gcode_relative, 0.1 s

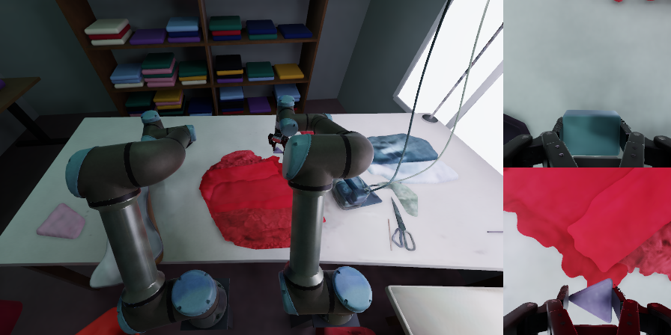R 703 -105 95, 0 1 -100, 44 90 1, 54. L 647 498 59, 0 0 -100, -100 9 0, 62. Camera -123 65 909, 65 -1 -76, -2 -100 0

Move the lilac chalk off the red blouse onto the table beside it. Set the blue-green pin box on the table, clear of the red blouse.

T1 G91 G1 X22.5 Y0.4 Z-2.2 A-0.2 B-0.2 C-3.4 S14.4
T2 G91 G1 X0.0 Y0.0 Z0.0 A0.0 B0.0 C0.0 S22.1
